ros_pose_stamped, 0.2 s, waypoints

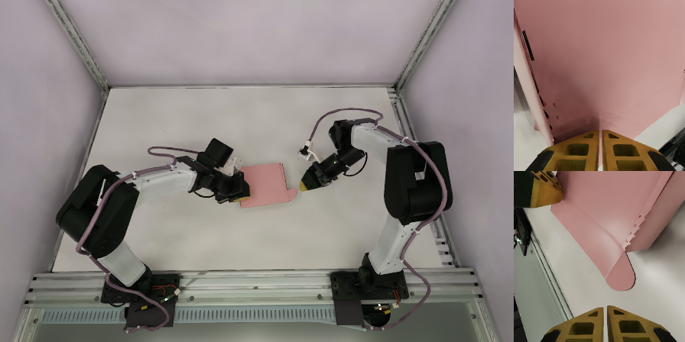R 260 -143 87, -29 70 -66, 45 -51 -74, 0. L 253 23 52, 2 -62 -78, 5 -78 62, 0. Camera -112 -3 852, 49 -1 -87, -1 -100 0
right_pose: {position: {x: 0.2596, y: -0.1431, z: 0.0872}, orientation: {x: -0.868, y: -0.274, z: 0.036, w: 0.413}}
right_gripper: {position: 0.0000}
left_pose: {position: {x: 0.2526, y: 0.0228, z: 0.0523}, orientation: {x: 0.944, y: 0.027, z: 0.001, w: 0.329}}
left_gripper: {position: 0.0000}

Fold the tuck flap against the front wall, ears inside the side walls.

right_pose: {position: {x: 0.2610, y: -0.1414, z: 0.0877}, orientation: {x: -0.833, y: -0.388, z: -0.041, w: 0.391}}
left_pose: {position: {x: 0.2705, y: 0.0227, z: 0.0654}, orientation: {x: 0.942, y: 0.025, z: 0.003, w: 0.336}}
